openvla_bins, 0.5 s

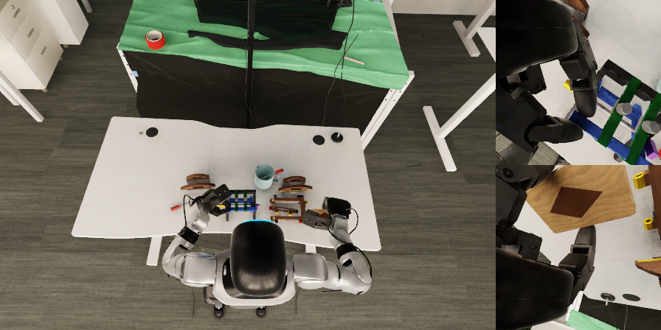R 302 196 1123, -4 49 87, 0 -87 49, 64, tips -1 40 133, -2 114 128, -44 44 62. L -78 166 1093, 64 57 52, 3 66 -75, 13, tips 18 -71 128, 17 -87 130, -33 -36 59. Camera 1129, 2 -50 -87

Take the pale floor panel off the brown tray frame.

128 133 149 128 128 128 51 128 128 128 128 128 128 128 128 128 128 127 128 129 128 128 0 128 128 128 128 128 128 128 128 128
